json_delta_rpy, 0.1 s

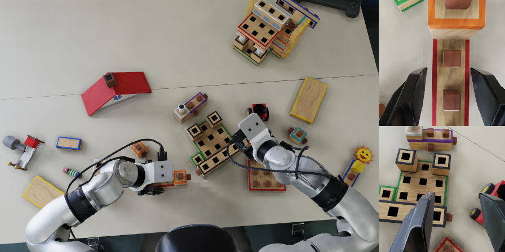R 318 -137 117, 66 35 -66, 55 -83 11, 44. L 226 71 39, 0 -51 -86, -100 -1 0, 44. Camera 69 12 950, 31 -2 -95, -8 -100 0

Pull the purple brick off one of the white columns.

{"right": {"grip": 0.52}, "left": {"position": {"x": 0.0, "y": 0.5, "z": 1.6}, "grip": 0.54}}
